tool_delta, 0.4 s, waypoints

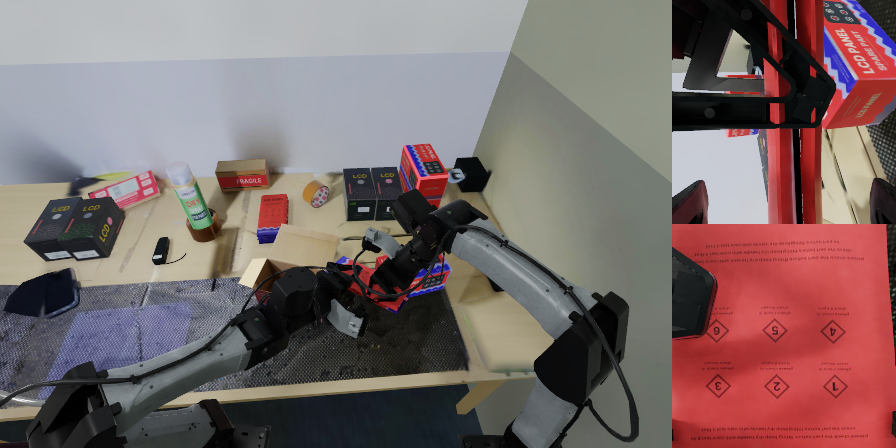R 91 601 375, -51 86 -4, 51 34 79, 87. L 33 594 378, 70 33 63, -18 94 -29, 74. Camera 810, -1 73 68, 100 1 0

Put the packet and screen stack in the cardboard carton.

R508494495502504499487 L500494501501500500501
